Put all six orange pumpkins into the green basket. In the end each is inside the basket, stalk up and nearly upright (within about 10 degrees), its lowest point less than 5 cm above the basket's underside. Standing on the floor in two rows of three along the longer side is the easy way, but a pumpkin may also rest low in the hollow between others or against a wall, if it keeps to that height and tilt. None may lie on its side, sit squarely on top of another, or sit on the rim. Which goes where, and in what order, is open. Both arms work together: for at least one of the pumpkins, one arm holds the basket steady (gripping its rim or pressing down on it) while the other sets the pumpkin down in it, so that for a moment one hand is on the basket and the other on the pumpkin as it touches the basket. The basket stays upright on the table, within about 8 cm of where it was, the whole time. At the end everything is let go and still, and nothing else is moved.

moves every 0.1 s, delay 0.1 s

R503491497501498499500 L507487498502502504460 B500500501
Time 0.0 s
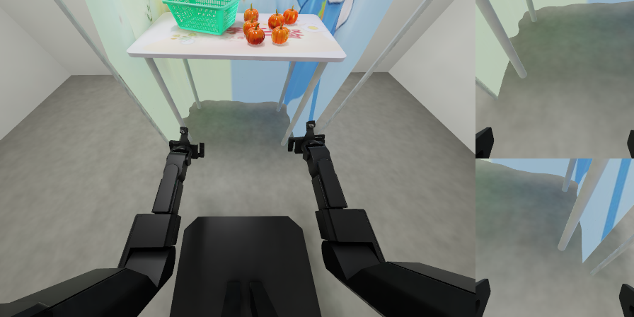C561 R578628350510553584599483498100e584607232 L445634347495555583599512497099e436608230

R507486494501497498500 L514476496504504507460
R514473489503496496500 L524463495508507510460
R519467484504495495500 L526462491508508513475
R521463481504495494500 L527464490508509512491
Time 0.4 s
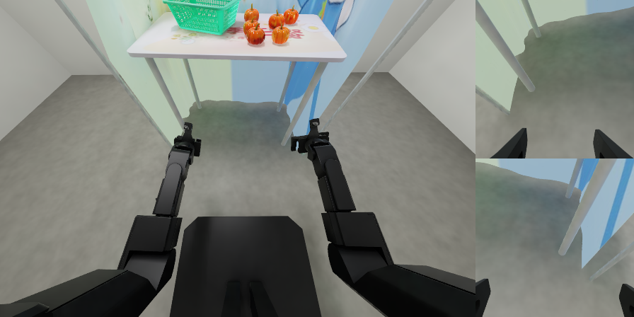C561 R580620347505549587598481505100e589605228 L452621346494548588596528492041e436608229

R521462481504495494500 L524463492509509513500
R520461481504494494500 L519466493508508514500
R521462480502495493500 L519468492508508514500
R521462481501495493500 L519470492508509514500
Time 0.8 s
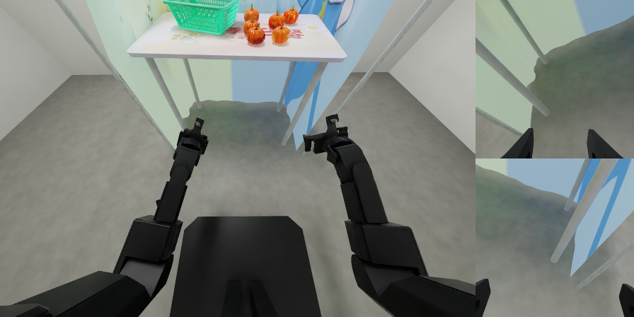C561 R587606339501546589595473513100e601600222 L461606344495535594587548487039e433607229

R519460482501494494500 L519470492508509514500
R521461481501495493500 L517470494508508515500
R522462480500496492500 L518469495508509514500
R519464480499495492500 L518467496509509514500
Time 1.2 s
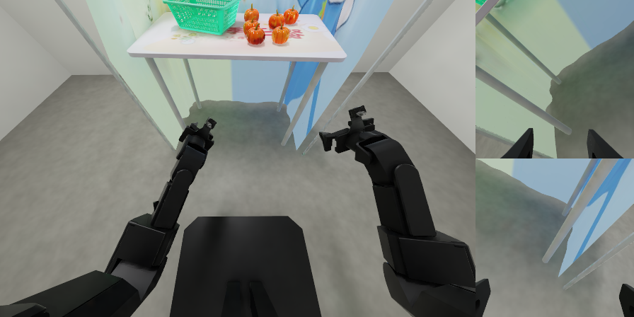C561 R593591332495547588592467522100e613592217 L469596341500526597573566482039e429605231

R519462481499494492500 L516464497510508515500
R521463480497495492500 L518466497510509514500
R522464481497496491500 L518467496510509514500
R520464481497495492500 L517467496509509514500
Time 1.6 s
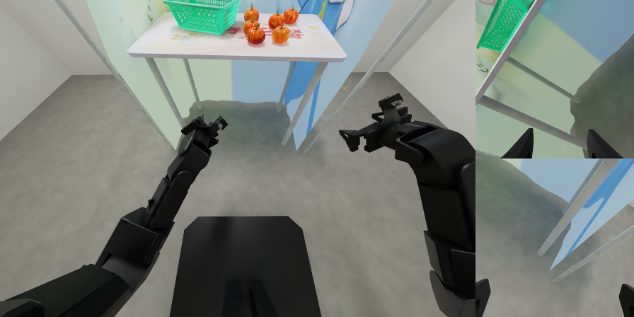C561 R599577324491551586586460533100e626580213 L475584340507514599555582485039e424603237

R520465480495495492500 L518466496509509514500
R522465481495495491500 L518463496511508515500
R521464481495495491500 L519465495510509514500
R522466481493496491500 L519465495509509514500
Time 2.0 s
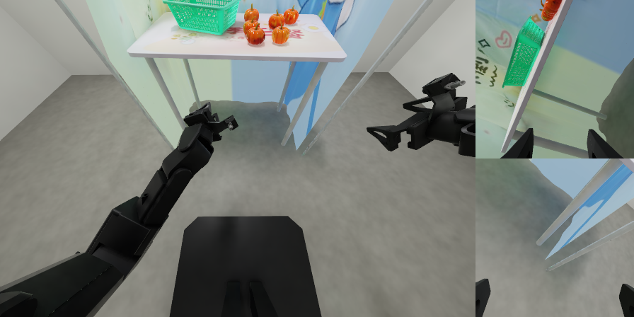C561 R606563316487559580578456545100e637564210 L483572338517505598535593489039e419598245

R521466481492495491500 L518463495510508514500
R523466482492495492500 L519461495510508514500
R526467483491496492500 L520461494510509514500
R530470484490498493500 L521457493511509514500
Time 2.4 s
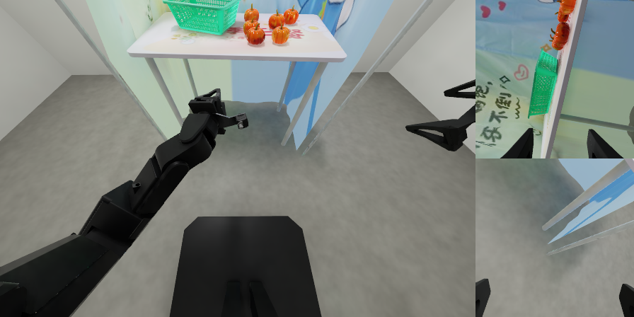C561 R610550306484570570566455560100e644547207 L491558336528498596514599497039e416592258

R530470484491498494500 L522456493510508514500
R524480490494500496500e506469494 L518465494508506509500
R518489497497502498500e504474494 L512476495505504504500
R512497497495502498500 L509490496501503503500
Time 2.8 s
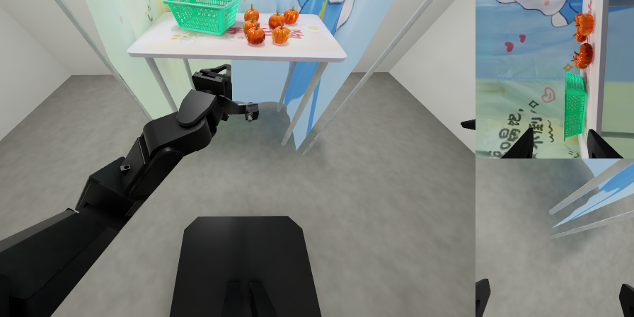C561 R616542301486577562560456567100e646536205 L497545335536494593498600507039e416585270

R511496498497502499500 L508492497501503502500
R510496499 L508488498503502501500
R509496499498501500500 L508490497
R509497499e501484496 L509491496501502501500
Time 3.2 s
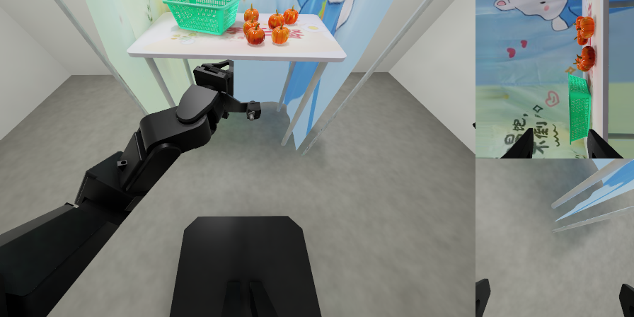C561 R617541299486579560559458569100e647533204 L498544334537494593495600508039e416583272

R510496499498502499500e501482495 L509490497502503501500
R510498499497502498500 L508490497502503500500
R507496502 L505495498
R506498502 L505497498
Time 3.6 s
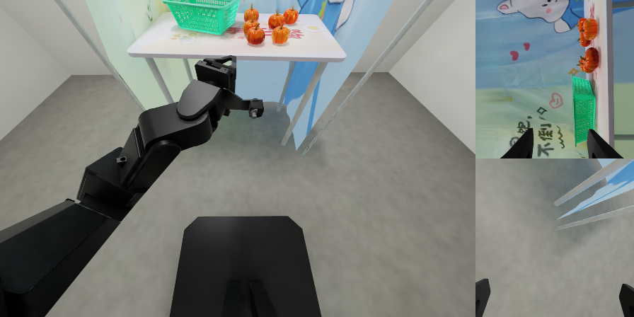C561 R619540298486580559558458570100e647529203 L500541334538493592494599510039e417582274

R506498502 L504498498
R506498502 L504498498
R506498502 L504498498
R503499501 L504498498
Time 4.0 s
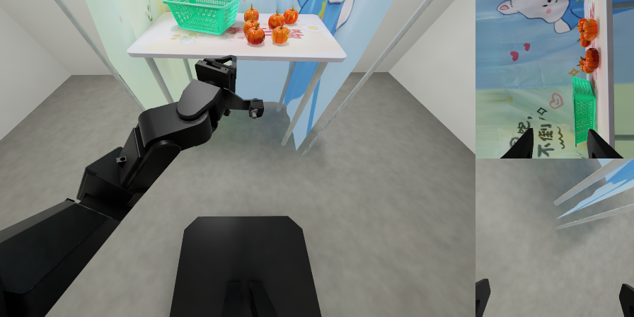C561 R619540299487580559559458570100e647529203 L500541334538493592494599510039e417582274

L503498499
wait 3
B505500502
B510501503
B515501504
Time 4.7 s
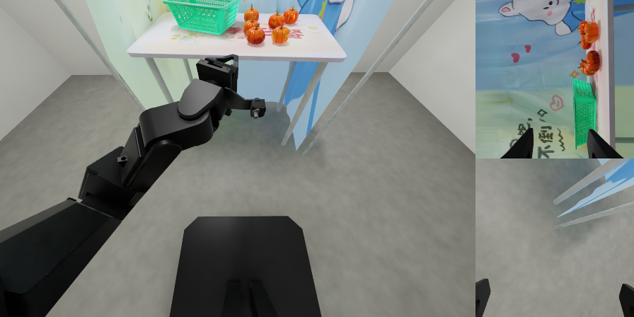C561 R620540299487580559559458570100e647529205 L500541334539493592494599510039e417582276

B519502505
B520502505
B520503505
B520503505
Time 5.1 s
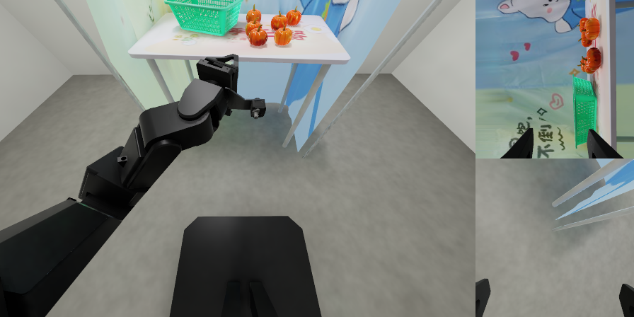C560 R615539303487580558558458570100e644528208 L496540336538493592494599510039e413581277

B520503505
B520503505
B520503505
B520503505
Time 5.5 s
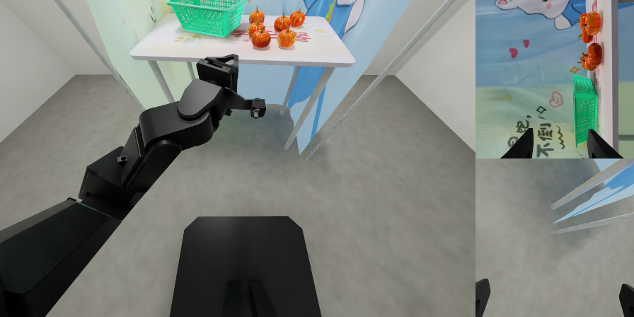C560 R619540302487580558558458570100e647530207 L500541335538493592494599510039e417582276

B520503505
B520503505
B520503505
B520504505
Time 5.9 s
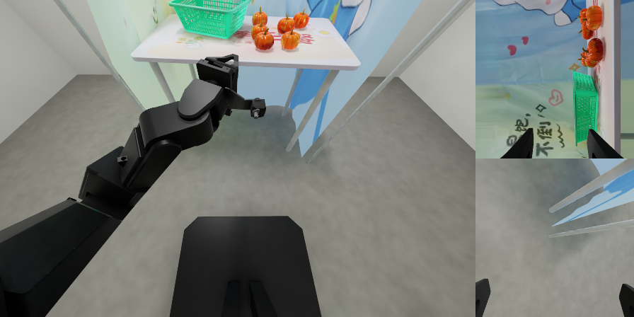C560 R619539301487580558558458570100e647529206 L500540335538493592494599510039e416581276

B520504505
B520504505
B520503505
B520503505
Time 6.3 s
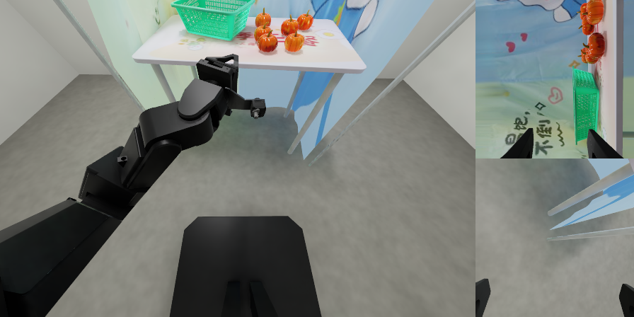C560 R618541301487580559559458569100e646530205 L500542336539493592494599510039e416583277

B520503505
B520503505
B520503505
B520503505
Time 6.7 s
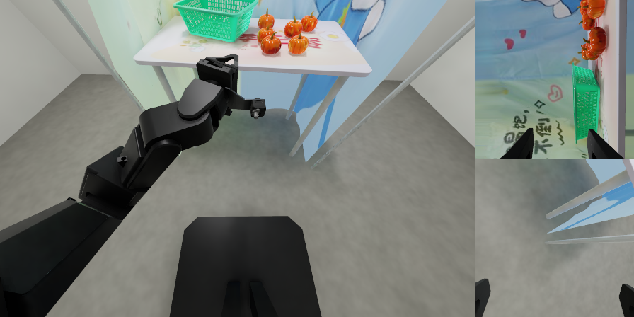C560 R616538302487580558558458570100e644527207 L497539336538493592494599510039e414580277

B520503505
B520503505
B520503505
B520503505
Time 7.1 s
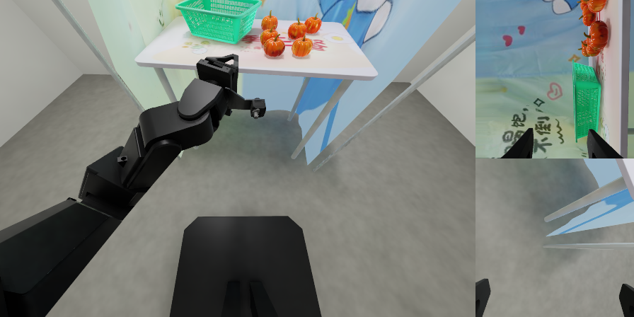C560 R620536303486580558558458570100e649525208 L501537336538493592494599510039e418578277

B520503505
B520503505
B520503505
B520503505
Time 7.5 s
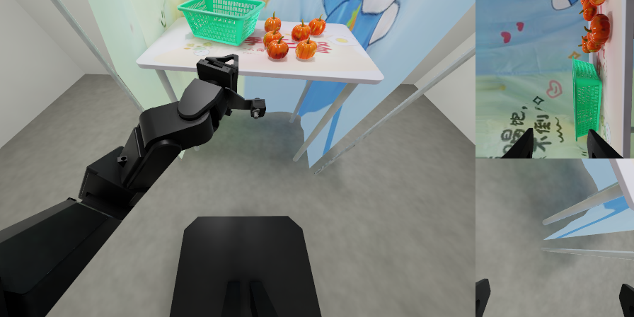C560 R620535303487580559558458570100e647524207 L500536337539493592494599510039e417577278

B521504505
B521504505
B521504505
B520503505
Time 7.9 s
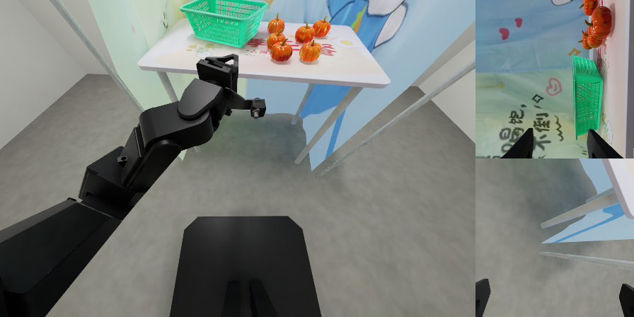C560 R617538304486580558558458570100e646527209 L497539337538493592494599510039e415580277

B520503505
B520503505
B520503505
B520503505
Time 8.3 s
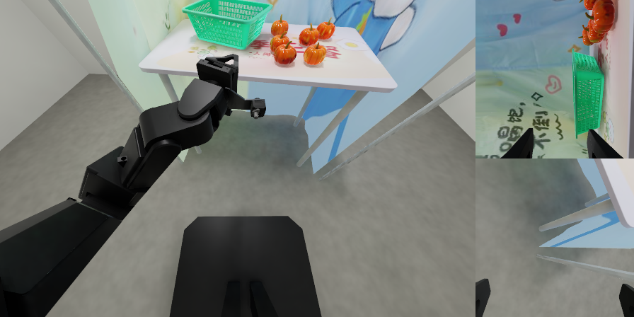C561 R618538300486580558557458571100e647527205 L498539333538493592494599510039e416580273

B520503505
B520503505
B520503505
B520503505
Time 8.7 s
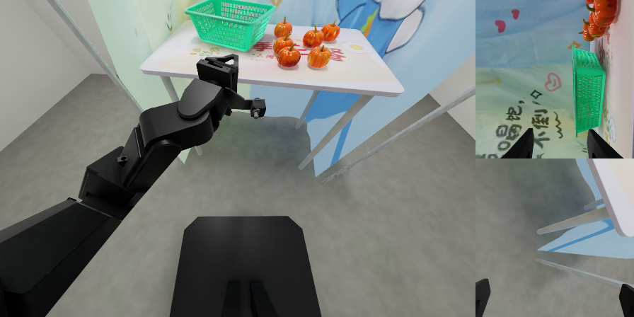C560 R616539302487580559558458570100e644528207 L497540337539493592494599510039e414581278

B520503505
B520503505
B520503505
B520503505
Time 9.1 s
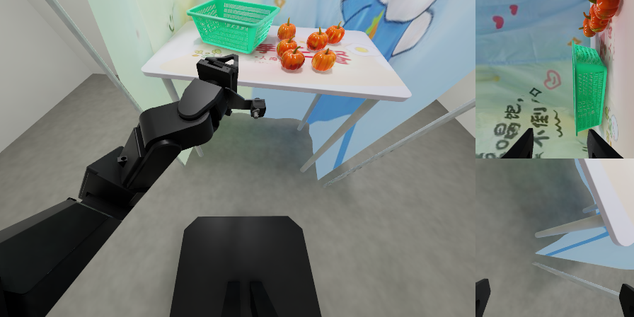C560 R614540303487580558558458570100e643529207 L495541337538493592494599510039e412582277

B520503505
B520503505
B520503505
B520503505
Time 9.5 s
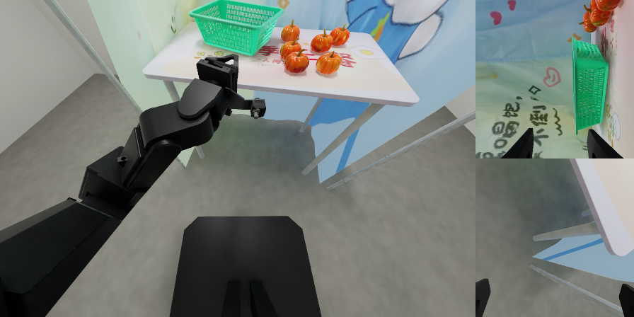C560 R618538303486580558557458571100e647528208 L499539336537493592494599510039e416580276

B521503505
B521503505
B521503505
B520503505
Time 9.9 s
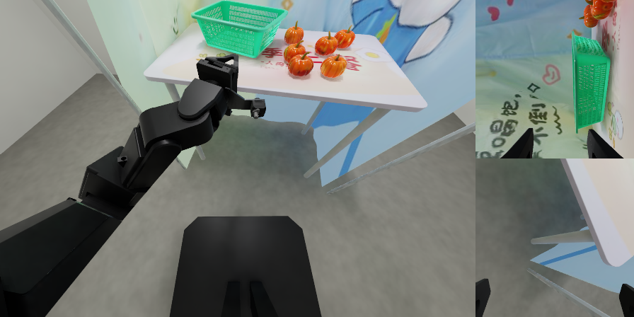C560 R618541302487580558558458570100e646530207 L499542336538493592494599510039e416583277

B520503505
B520503505
B520504505
B520504505
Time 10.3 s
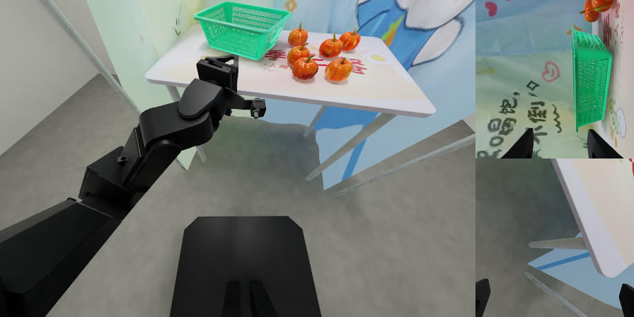C560 R617537301487580558558458570100e645527206 L498539335538493592494599510039e415580276

B520503505
B520503505
B520503505
B520503505
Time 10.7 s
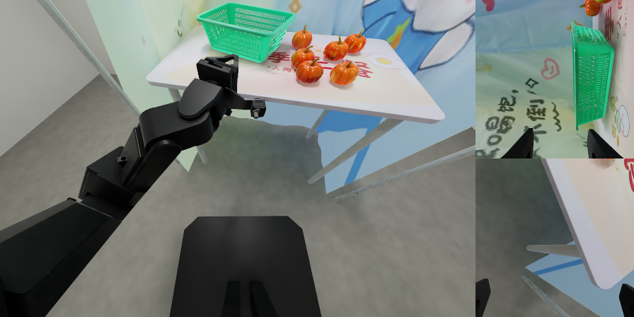C560 R618539303486580558558458570100e647528208 L499540337538493592494599510039e416581277

B520503505
B521503505
B521503505
B521503505
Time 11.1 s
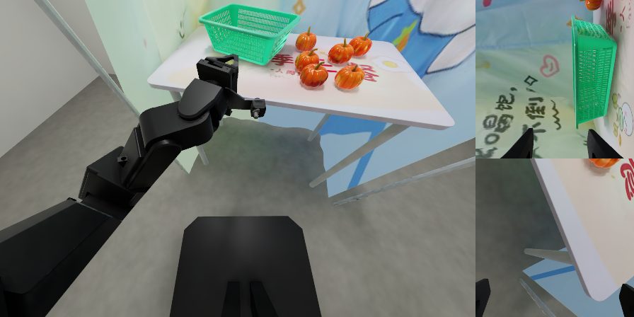C560 R617540305487580558558458570100e646529210 L498541339538493592494599510039e415582280

B520503505
B520503505
B520503505
B520503505
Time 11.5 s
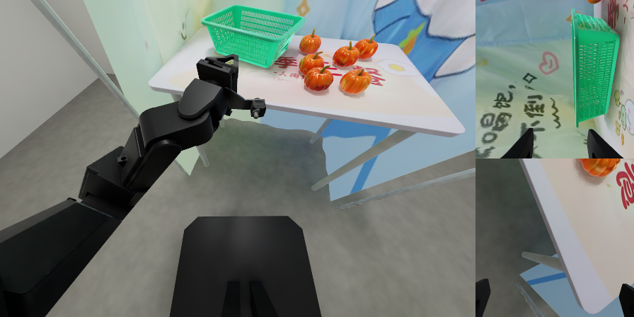C560 R614541304487580558558458570100e643530209 L495542338538493592494599510039e412583278

B520503505
B520503505
B520503505
B520503505
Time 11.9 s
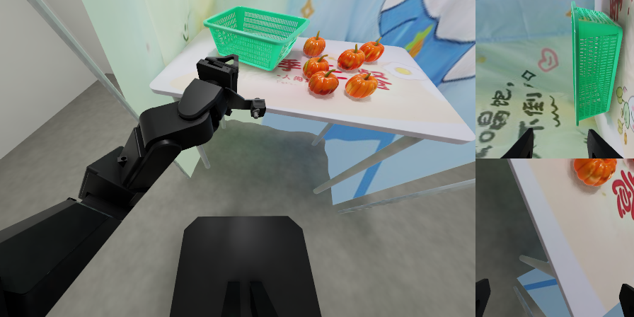C560 R615540301486580558558458570100e644530206 L496541335538493592494599510039e413582275

B520503505
B520503505
B521503505
B521503505
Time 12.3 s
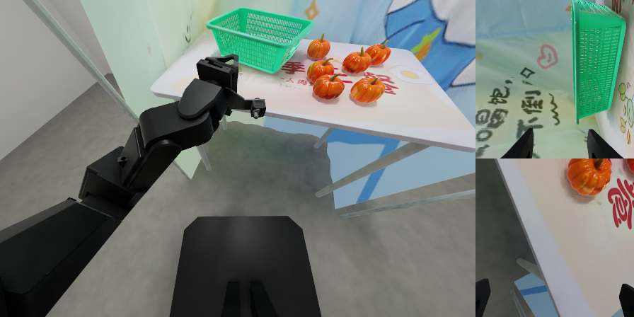C560 R617538304486580558558458570100e646528209 L497539337538493592494599510039e415581277

B521503505
B520503505
B520503505
B520503505
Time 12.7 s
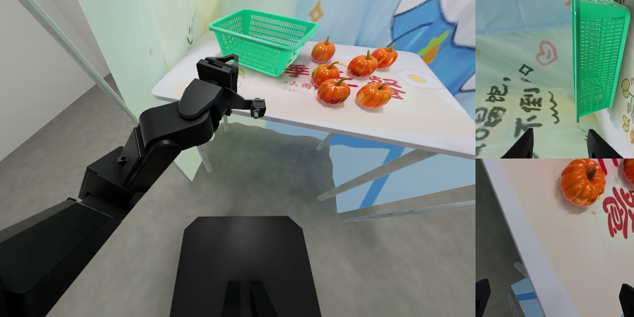C560 R616539300487580559559458569100e644528205 L498540335539493592494599510039e414581277

B520503505
B520503505
B520503505
B520503505
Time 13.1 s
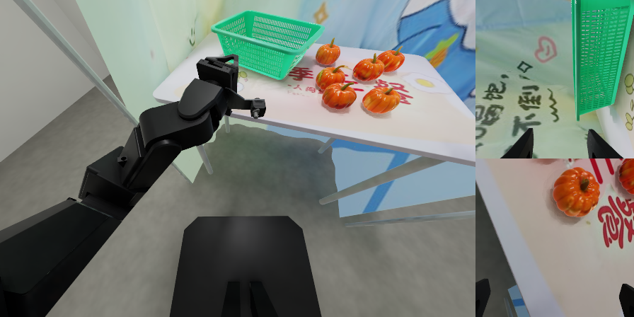C560 R616541302486580558558458570100e645531207 L497542335538493592494599510039e414583275

B520503505
B521503505
B521503505
B521503505
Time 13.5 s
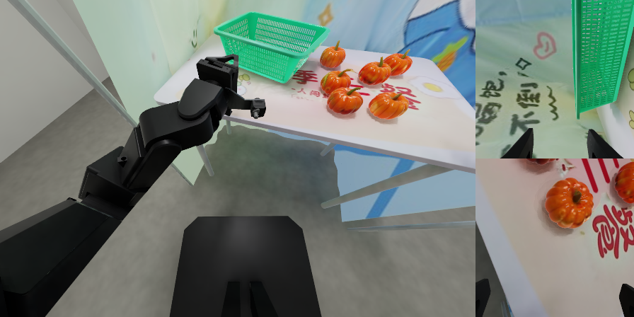C561 R616536304486580558558458570100e645525209 L497537337538493592494599510039e414578277

B520503505
B520503505
B520503505
B520503505
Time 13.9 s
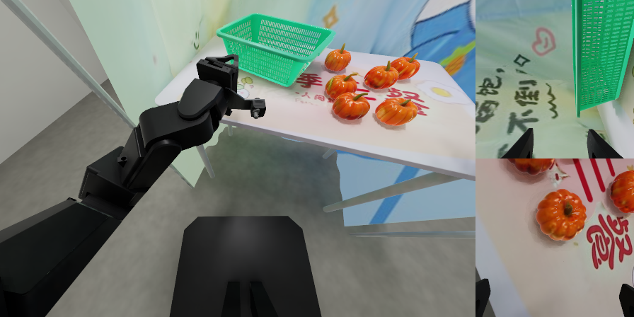C561 R618539301487580558558458570100e646528206 L498540335538493592494599510039e415581276

B520503505
B520503505
B520503505
B520503505
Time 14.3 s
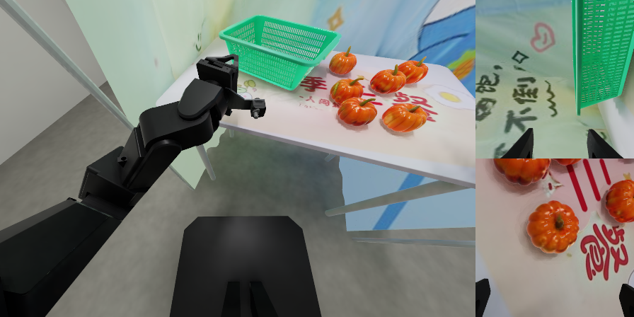C560 R612539303487580558558458570100e640528208 L493540337538493592494599510039e410581277

B521503505
B521503505
B521503505
B521503505
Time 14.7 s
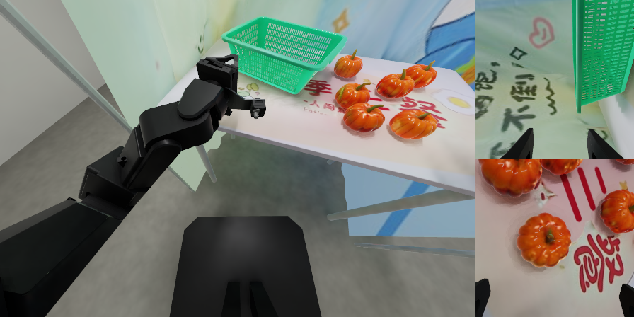C560 R618540304487580558558459570100e646530209 L499541338538493592494599510039e416583278

B520503505
B515502504
B510502502
B506501501
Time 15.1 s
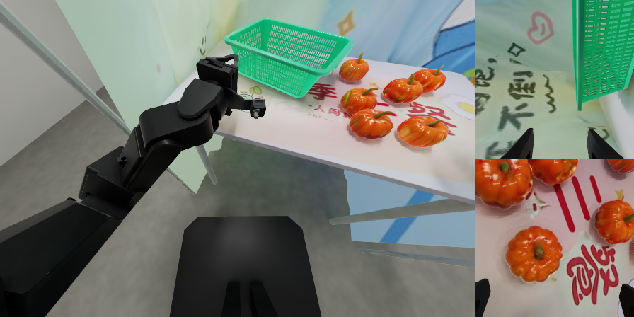C560 R616538305487580558558458570100e645527209 L497539338538493592494599510039e414580279

hold
hold
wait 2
R500512501494502499500 L511501507495500502500
R500523503489503499500 L522502514491500504500
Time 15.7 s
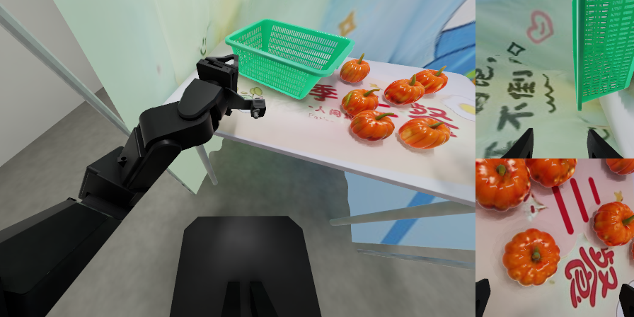C560 R620540300488581557560460570100e648526206 L502542334540498592491599505039e421580277

R497529504486502498500 L528494522492500502500
R499528504486503498500 L527498526490500503500
R500524503488502498500 L520502524491499504500
R501523503489502498500 L519502525491499503500
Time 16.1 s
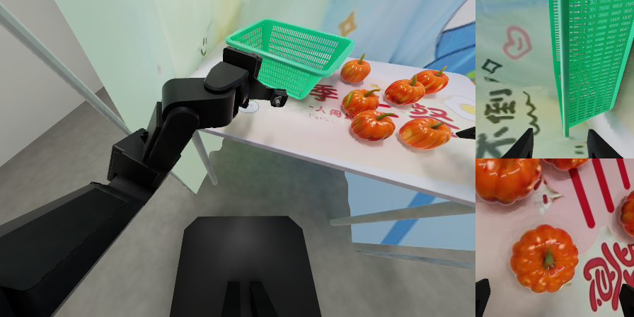C560 R619550301491590542561472574100e649520210 L514541341541512590486599493039e433578287

R501525504488503498500 L520505528489499504500
R501522503489502498500 L518504527491498503500
R500520504492502499500 L515504526491499503500
R501520505493502500500 L512510527490499504500
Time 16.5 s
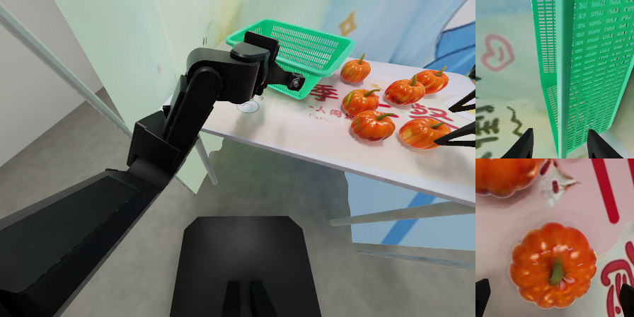C560 R618558303494595530563480575100e650514217 L523544349541526587481596480039e443573294

R501522503495501499500 L508507527494498502500
R502519504 L507507521497499501500
R501518502 L503509518
R501517502 L505509515
